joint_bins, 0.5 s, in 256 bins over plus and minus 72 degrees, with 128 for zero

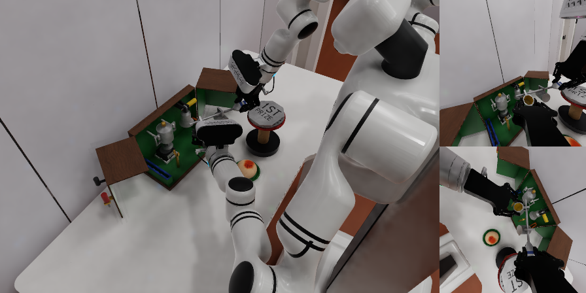R joints 150 95 -44 107 -20 2 4, 336 -67 196, 38 -2 -92, 81 -48 34, 24. L joints -7 -86 -39 -103 58 9 92, 381 59 180, 69 -64 -35, -71 -69 -14, 32. Camera 6 583 849, 34 -56 -76, -85 -53 0

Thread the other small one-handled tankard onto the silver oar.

128 128 128 128 128 128 128 65 125 127 136 125 125 138 132 86
